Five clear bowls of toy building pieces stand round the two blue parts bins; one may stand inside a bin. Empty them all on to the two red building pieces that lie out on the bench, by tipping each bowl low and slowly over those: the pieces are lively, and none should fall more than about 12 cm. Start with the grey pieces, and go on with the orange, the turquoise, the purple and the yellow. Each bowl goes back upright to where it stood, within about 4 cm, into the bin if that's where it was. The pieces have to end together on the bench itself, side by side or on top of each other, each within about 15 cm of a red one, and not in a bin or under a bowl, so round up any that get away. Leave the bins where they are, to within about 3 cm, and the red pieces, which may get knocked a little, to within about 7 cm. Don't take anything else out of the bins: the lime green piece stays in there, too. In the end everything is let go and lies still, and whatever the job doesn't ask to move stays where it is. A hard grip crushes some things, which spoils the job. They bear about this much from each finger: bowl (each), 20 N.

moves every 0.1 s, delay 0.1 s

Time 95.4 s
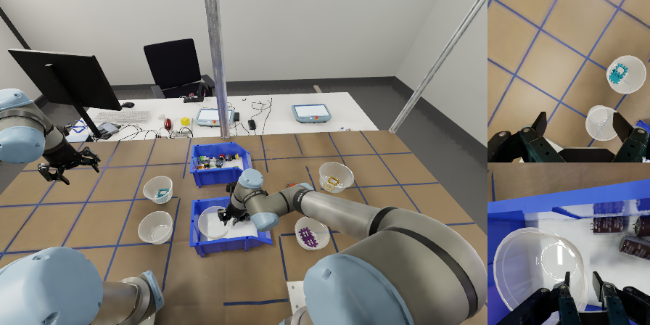C547 R482705347471596496595529513034 L357642359498600504581500558090

R506481501
R506477502
R507475502
R505479502
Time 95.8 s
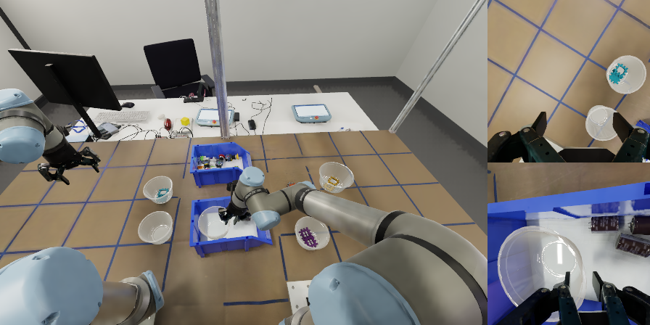C547 R483702346471596496595529512034 L357642359498600504581500558090

R506479502
R506479502
R506477502
R507476502
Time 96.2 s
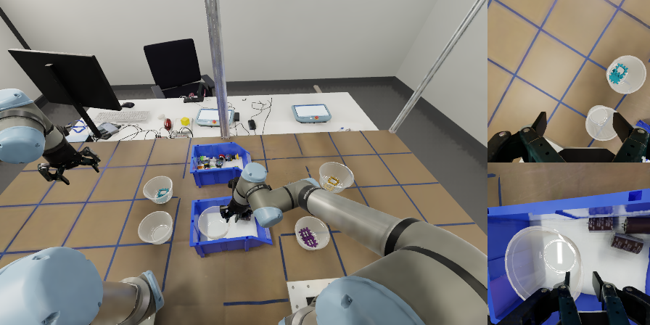C547 R485697347472596496595529512034 L357642359498600504581500558090

R507475502
R505479502
R505479502
R505478502
